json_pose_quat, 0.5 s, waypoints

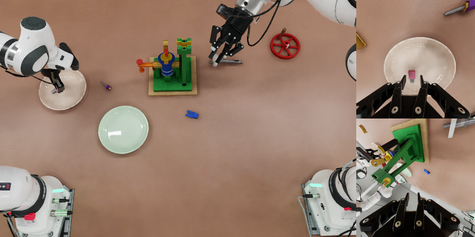R 441 -113 220, -68 55 -49, -24 -79 -57, 30. L 437 527 33, -14 20 -97, -82 -57 -1, 45. Camera -66 13 1039, 33 1 -94, -2 -100 -2
{"right": {"position": [0.441, -0.113, 0.220], "rotation": [0.325, -0.862, -0.007, 0.390], "gripper": 0.030}, "left": {"position": [0.437, 0.527, 0.033], "rotation": [0.060, -0.880, 0.459, 0.109], "gripper": 0.045}}

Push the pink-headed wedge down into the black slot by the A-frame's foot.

{"right": {"gripper": 0.029}, "left": {"position": [0.443, 0.529, 0.023], "rotation": [0.057, -0.880, 0.458, 0.108], "gripper": 0.046}}
